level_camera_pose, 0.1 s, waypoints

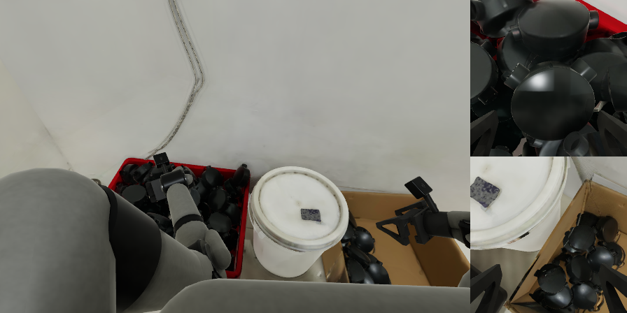R 426 558 325, -42 74 53, 86 13 50, 89. L -234 664 512, -34 77 54, 88 5 47, 89. Base. Camera 951, 1 70 71, 100 -1 0
R607639331458574553586513550089 L442666378466577554588505547089 B500500500

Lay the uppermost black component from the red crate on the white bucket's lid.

L442668379465577553587507548089
